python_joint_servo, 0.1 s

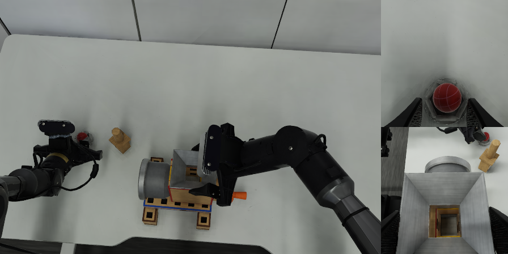R joints 30 91 -69 45 59 -80, 245 -9 239, -2 70 -72, 100 1 -2, 79. L joints 0 103 -27 0 -26 1, 358 307 36, 69 0 -72, 0 -100 -1, 40. Camera 28 -14 943, 40 4 -92, 9 -100 0
right.servo_j([0.518, 1.580, -1.205, 0.790, 1.024, -1.389])
right.gripper.move(0.079)
left.servo_j([0.005, 1.805, -0.476, -0.006, -0.456, 0.023])
left.gripper.move(0.040)

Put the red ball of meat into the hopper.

right.servo_j([0.519, 1.583, -1.211, 0.790, 1.018, -1.388])
right.gripper.move(0.037)
left.servo_j([0.003, 1.849, -0.501, -0.009, -0.498, 0.024])
left.gripper.move(0.041)
